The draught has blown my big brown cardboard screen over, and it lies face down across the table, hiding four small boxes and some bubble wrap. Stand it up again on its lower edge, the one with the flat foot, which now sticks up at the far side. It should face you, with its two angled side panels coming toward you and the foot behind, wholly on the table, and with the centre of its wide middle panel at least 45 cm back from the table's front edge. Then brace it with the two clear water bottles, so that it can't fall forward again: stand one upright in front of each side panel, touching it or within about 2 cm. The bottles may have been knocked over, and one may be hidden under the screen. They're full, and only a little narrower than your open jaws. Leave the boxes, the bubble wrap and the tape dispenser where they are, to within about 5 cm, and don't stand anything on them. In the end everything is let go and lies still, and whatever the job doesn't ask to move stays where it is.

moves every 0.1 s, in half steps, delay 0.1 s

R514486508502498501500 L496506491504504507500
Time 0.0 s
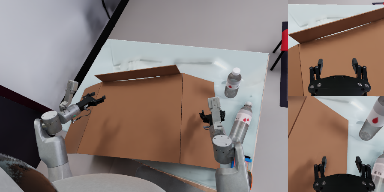C557 R521703329505561579600498495070e513659199 L387670357538559572590497456070e366661236

R530472519506496502500 L494512484508508517500
R550456530508496500500 L486524469513512528500
R555448534508496500500 L484530458517516536500
R559444535511496499494 L483536448518518540500
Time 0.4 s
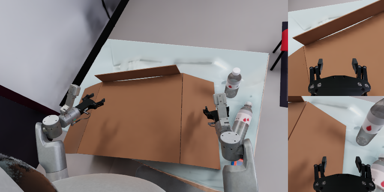C557 R528696334501557582600500499070e518659201 L384672352533557575584518449070e363659228

R559446535511496499494 L484536446520520543500
R559446535510494501494 L485538442520520543500
R561444535510494501500 L485538440520520541500
R563444536511496499500 L485534434521522539500
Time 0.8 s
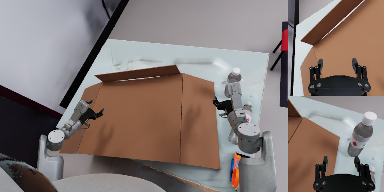C557 R539686340497552586600501503063e526657206 L380678343527552581566551445070e359653211

R559444535510496501500 L483532431521520539500
R557444534510494501500 L481530426523520539500
R559444535511496499500 L484528423524522535500
R550454530508496500495 L482526414524522533500
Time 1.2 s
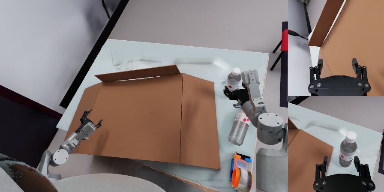C557 R550676347493546589600501507063e533654212 L377681330527543586539577449070e356642195

R537462523506496500495 L479524407526520534500
R524478513 L481518395527522530500
R509490505 L483512388528524528500
L481506379529524524500
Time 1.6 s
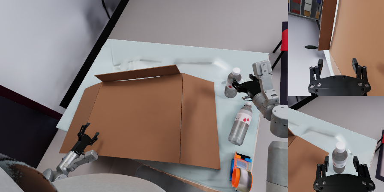C557 R554671349492544590600501509058e537652215 L374682311534528590512593466070e357628182

L483500373530526520500
L484516374526524517500
L488532377525524515500
L498564408512516503493
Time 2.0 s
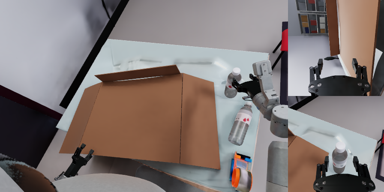C557 R554671349492543590600501509058e537652215 L372683287548512587494599489070e357620176

L505592441497508495493e492536521
L511578474496502493492e501542521
L506556491496500493500
L504528499
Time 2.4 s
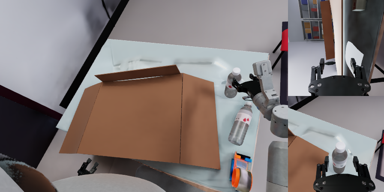C557 R554671349492543590600501509058e537652215 L373698279551513585498599487061e356623179

L502510501
hold
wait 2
R500508516 L508502523498500499490
R498516531 L515502545498500499490
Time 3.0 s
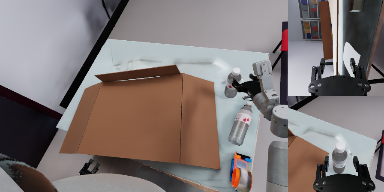C557 R555671350492543590600501509058e537652217 L374700280551514585498599485057e356626181

R495524542499502502495 L518498563502498501482
R495528548499502502495 L517498567502498501487
R492528552500500500493 L514456562502498499493
R494526552 L511416553505500497500
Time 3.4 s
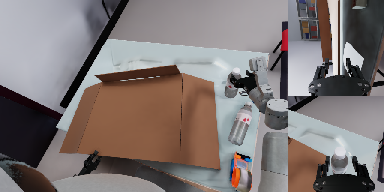C557 R554676359492543590600501508053e536652224 L377697293550514585498599485040e356629182

R495522542 L507392543506500500506e488466482
R495518534 L505384543508500500505e486462484
R497512520500500500460 L506382545508500500509
R496504507500500500460 L507384552506500500506
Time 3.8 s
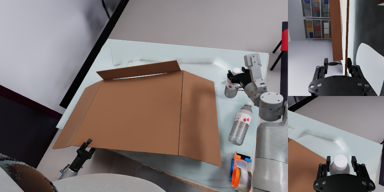C557 R553680366492543590600501508039e535651231 L379675302550510586499599489047e355625180

R498502499498500499461 L507386558511500499508
R498504499498500499470 L510388563516502500505
R498504499500500500470 L510392571523500500500
R498502499500500500470 L511394575530500498500
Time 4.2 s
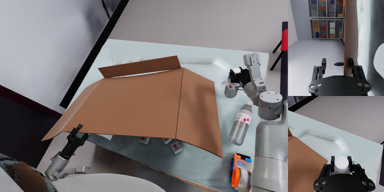C557 R553680366492543590600501508030e535651231 L380654314550501587500600498054e352627184

L511398584532500496500
L511402590534500497500
L514410595528498495500
L515416599520496495500
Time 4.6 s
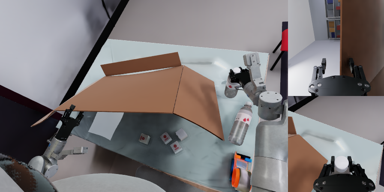C557 R553680366492543590600501508030e535651231 L382636332549482585503598519055e348638197

L516420602502494499500
L515426606489492501500
L519428607483490502500
L520434611479490502500
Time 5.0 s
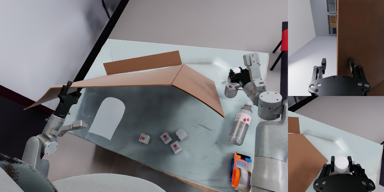C557 R553680366492543590600501508030e535651231 L384624354542489590502599511055e343644218

L522440612474490503500
L521446615472490505500
L520458619469490506500
L517466623467488508500
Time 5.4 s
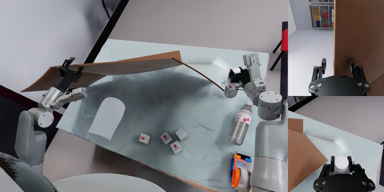C557 R553680366492543590600501508030e535651231 L387618374536510593499599490055e338643244

L517476621466488510500
L520480619467490508500
L517482612476490506500
L519482607484490504500
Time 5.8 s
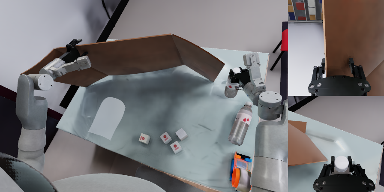C557 R553680366492543590600501508030e535651231 L390618400525538589495592462055e344632277

L518494594488490505500
L518498586490492506500
L516502577491494504500
L516504573491494504500
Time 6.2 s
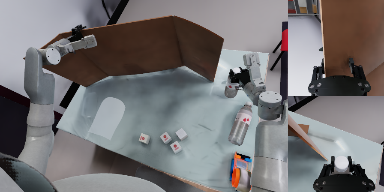C557 R553680366492543590600501508030e535651231 L392619418518546587494589455055e357624293

L515506566491494504500
L514506562493494502500
L513506558493496502509
L512506555493496502509e551438534
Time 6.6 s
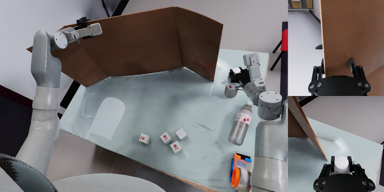C557 R553680366492543590600501508030e535651231 L394621431513551585494586450058e368614302

L512504549495496503511
L511500544495496503507
L508500523
L507494506
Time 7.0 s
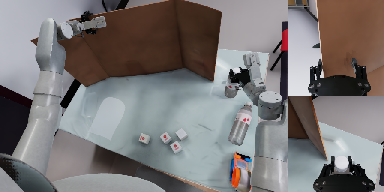C557 R553680366492543590600501508030e535651231 L395621439510554584494584447069e376604307

hold
hold
hold
hold
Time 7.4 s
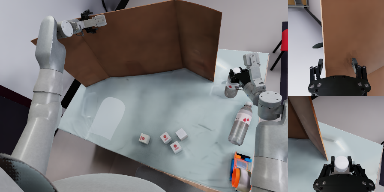C557 R553680366492543590600501508030e535651231 L395621439510554584494584447069e377603307

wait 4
R486480498500498500505 L500480492
R472462497500494500500 L499458481
R438448500502484499500 L488460445
R414434506506478500500 L482478412
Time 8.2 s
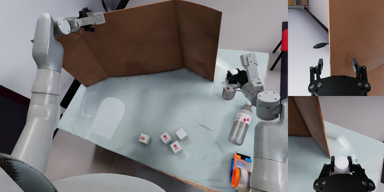C557 R547677364488546588599502513030e535652230 L396614434510554584493584447069e372607305

R392450508506474500500 L483524394497506489500
R385470510506474500500 L492552390493512479500
R381480511504474499500 L493578405490514468500
R380476513504472499500 L504588418488518461500
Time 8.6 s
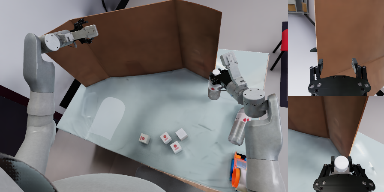C557 R524674364472546584595503530030e533652231 L396621413525554580501583444069e358622294

R381472518506472500500 L506596423484518458500
R383474518506474500500 L508594424483518456500e457556428
R381476520506474500500 L512592425480518457500e465548430
R381478520506474500500 L512590425479514461500
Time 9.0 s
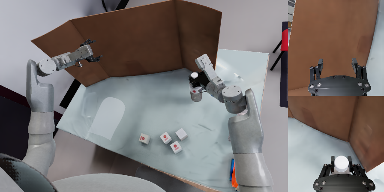C557 R501674366457546578588503547031e530652236 L400638397553550568517573433069e351635281

R382478522508474500500 L529584425476512460500
R382478522506474502500 L537582423470510459500
R382478522506474502500 L548574424467508462496
R380476523506474500500 L553568425464506463500
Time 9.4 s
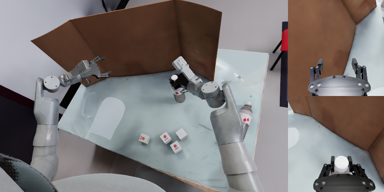C557 R477675368444546569578503562031e525651245 L408653382572544554529551419068e350643271

R384478523506476500500 L563560428461504467494e507526465
R388478522506478502500 L565556428459504468500e507522467
R410482517506486502500 L564554432460504473495
R427486516506494502500 L565550435462502473500
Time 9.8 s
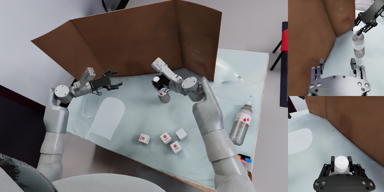C557 R456676370435546560569503572031e518649253 L421663368583539540536519409062e353649265

R460502512506498502500 L553536450470502480500
R479512509506498502500 L537528462479502486500e502508484
R495514509 L515512481489500493500e489498493
R497510505 L502510492
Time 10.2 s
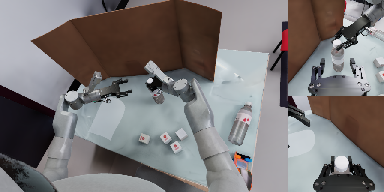C557 R451680371434545561568502573031e514649255 L430668360587535534536501407060e356652262

R497500503
Re509494505
Re512494503
R503500503
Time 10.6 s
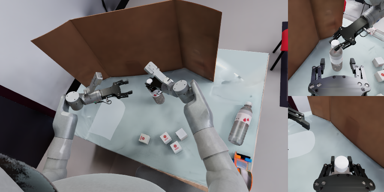C557 R450680371434543561568502573031e514649255 L430668360587535534536501407060e355652261

R503498503
R503498503
hold
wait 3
R500500500500500500519
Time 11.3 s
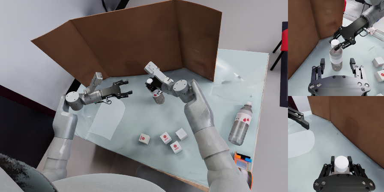C557 R451680372434544561568501573031e515649255 L429669360587535534536500407060e355652261

R500500500500500500519
R500498500500500500515
hold
hold
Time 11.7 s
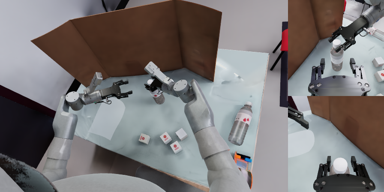C557 R451680372434544561568501573049e516649255 L429669360587535534536500407060e355652261

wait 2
R514488485500500500505
R531478471500500500505
R563476457500500500507
R582474450
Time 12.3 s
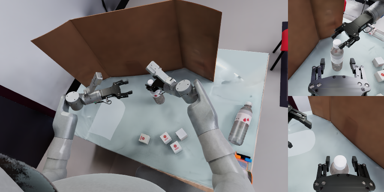C557 R456675367433543561568501574055e520650249 L429669360587535534536500407060e355652261

R603494447499512510500
R607516442499524520500
R607552434495534528500
R599562432496538532500
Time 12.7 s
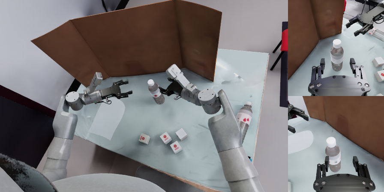C557 R477675357438535570577510563057e527654232 L429669360587535534536500407060e355652261

R597570431493540533500
R599568432493540533500
R602564436490540530500
R605566439484540527500
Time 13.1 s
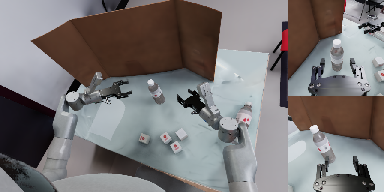C557 R497687345453525585587531539057e524658212 L429669360587535534536500407060e355652261

R611558451480538521500
R615556457474536518500
R619548468470534513500
R619546472464532509500
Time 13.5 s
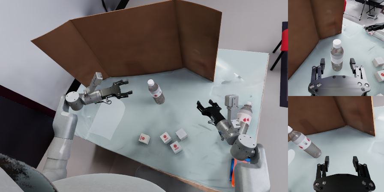C557 R521698337472536589588547508057e522658204 L429669360587535534536500407060e355652261

R621536483459528506500
R624530492458526503500
R626522501459526499500
R624524500457524499500
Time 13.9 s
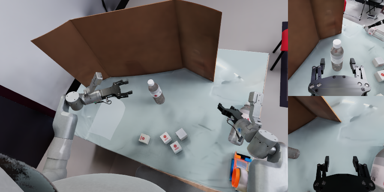C557 R545707334488563577585547476057e525657211 L429669360587535534536500407060e355652261

R617520503458522501500
R612518506460522502500
R585510508473518501500
R562504508482512499500
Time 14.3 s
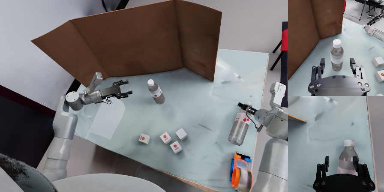C557 R566712333497582558580537452057e530655225 L429669360587535534536500407060e355652261

R531504502490506499500e521484522
R512498503e516492502
R503502497
R501502496
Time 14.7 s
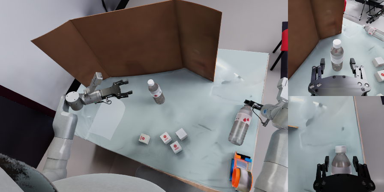C557 R569712334498584554578535449057e533653229 L429669360587535534536500407060e355652261

hold
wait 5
R500514508 L521510508
R500528516 L544522514
R496536522500498500495 L575532522
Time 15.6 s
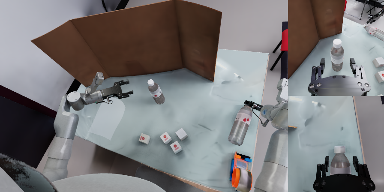C557 R569715335498584554578535448057e533652231 L433671361587536534536500407060e358652263

R497536526500498500495 L592536529
R500538525500498500494 L592532529501502498493
R499536527e517480529 L583526529501502498493
R500532523e515482529 L566520524501500498491
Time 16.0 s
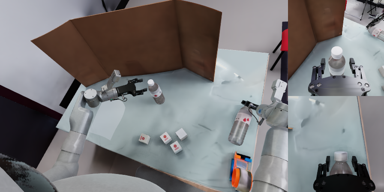C557 R568723340497584555578536449051e535650235 L450679367587536534536500407054e368653269

R502528517499498498500 L555512519501500498495
R501514513498498499460 L528506510500500500460
R498502508500498500460 L511498505500502500460
R499496504500498500460 L501498502500500500462
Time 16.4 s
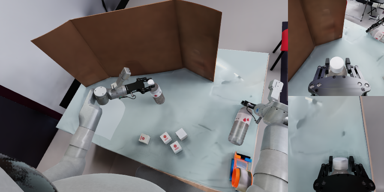C557 R569727342497584554579535449032e536648239 L456681369587535533536499407031e374653272

R499498502500500500468 L502500501500500500470
R499498502500500500468 L502498501502500501470
R499498502500500500468 L502498501502500501470
hold
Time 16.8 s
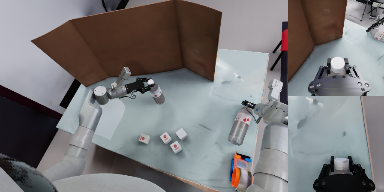C557 R569727342497584554579535450032e536648239 L456681369587536534536500407031e374653272

hold
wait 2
R501474498506498493505 L483480508500494500505
R501448496509496488500 L467462514500486500500
R502416494517496484500 L432450529501472498500
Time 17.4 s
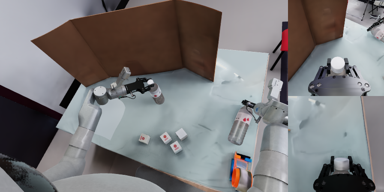C557 R568722342500583556581533452032e536650235 L453679370585537537540500408031e372654270

R504396493520494479500 L410448536503464497500
R502386494524492473500 L393470537502460499500
R502386494524492471500 L388486538501460498500
R495388488529492469500 L388496538501460498500
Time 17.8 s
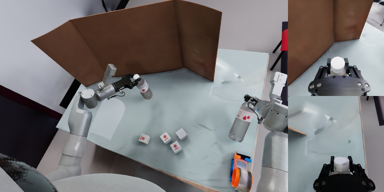C557 R568700341510572569588525461032e535653221 L434673378572536559564500423031e368656263

R489388480532492465500 L388494540501460498500
R474416460530490465500 L388494540501460498500
R463440444530490467500 L390494541501460498500
R457474430524492473500 L390492541501460498500
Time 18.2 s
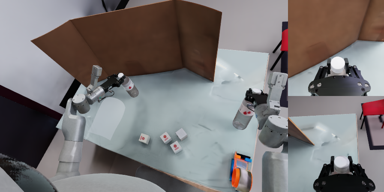C557 R565682337520553582594512469032e534653206 L413673386554536576581500442031e367658258

R457494428518494478500 L390492541502460499500
R454480456512494485500 L388492540502460499500e527506501
R452462485509492490500 L388494540501460498500e528504510
R450450532508492494500 L389492542502458499500
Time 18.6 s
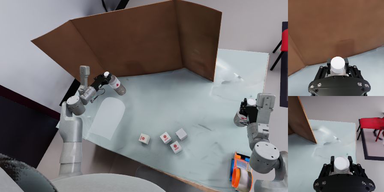C557 R555677326522540589597502475032e530651191 L388675395527537589596500471031e371659258

R448450563507490498500 L389486544504460499500
R442460584506488500500 L389488544502460499500
R442474590507490498500 L389486544502460499500
R441486590506490500500 L390486545502462499500
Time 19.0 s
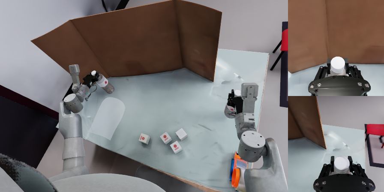C557 R544673339517539591598501482032e530654200 L364675403499537593600500501031e375657263

R439486589506488500500 L390488545504464499500
R441484590504488499500 L398488549504470499500
R441484590504488499500 L407488554502474499500
R438482591506490500500 L436486559504486499500
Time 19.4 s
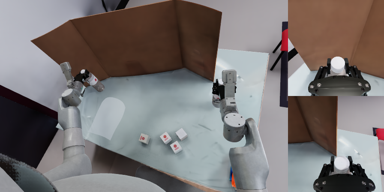C557 R532674356509538592599501490032e529656216 L344677412479537590597500523031e376652274

R439482589506490500500 L464484563504494499500
R438482591508488500500 L486502544
R441480590508488500500 L493516525
R441482590506490500500 L495520511
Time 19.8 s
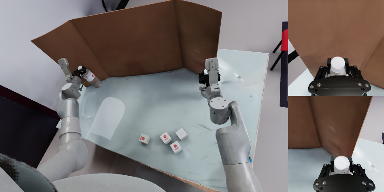C557 R520674373502536593600501497032e525655232 L340680420477536590597499526031e374646283

R438482591506490500500 L497514505
R442484590506490500500 L497502503
R449484590504492499500
R482486580504496499500
